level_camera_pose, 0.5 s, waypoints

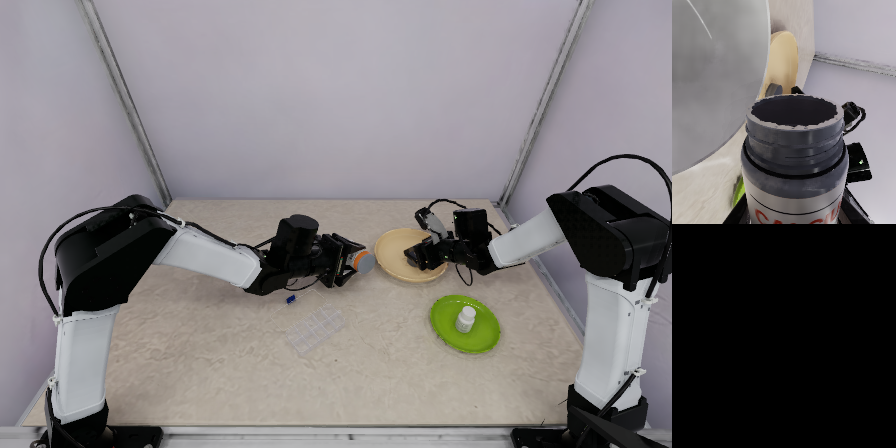R 219 603 636, -49 54 68, -81 0 -59, 69. L 48 530 527, 79 38 48, 22 -91 35, 50. Camera 653, 0 63 77, 100 0 0
R555651409451554568419500441069 L512633382579538548522409535050

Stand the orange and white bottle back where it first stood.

R554631404446545571422505438070 L511629384581545538517420558040
